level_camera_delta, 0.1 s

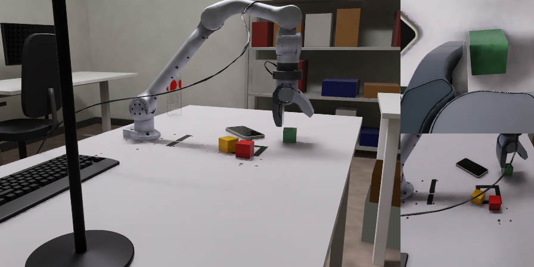R 268 241 1147, 0 100 0, 95 0 -31, 82. Camera 304, 0 23 97, 100 1 0

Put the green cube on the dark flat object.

R500503501500497500475
